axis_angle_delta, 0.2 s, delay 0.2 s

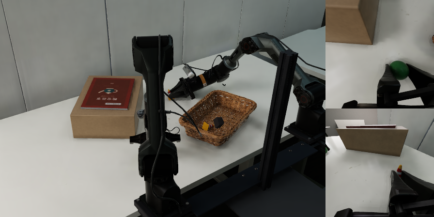R 509 -103 24, 33 88 -33, 93 -36 -4, 15. L 253 153 23, 47 -29 -84, -52 -85 0, 44. Camera -592 705 805, 70 -48 -53, -57 -82 0

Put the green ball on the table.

right position: 0.7 -0.3 0.3; rotation: 0.09 -0.98 0.19 2.6; gripper: 0.0
left position: -0.2 0.1 -0.2; rotation: 0.34 0.94 -0.10 0.9; gripper: 3.0
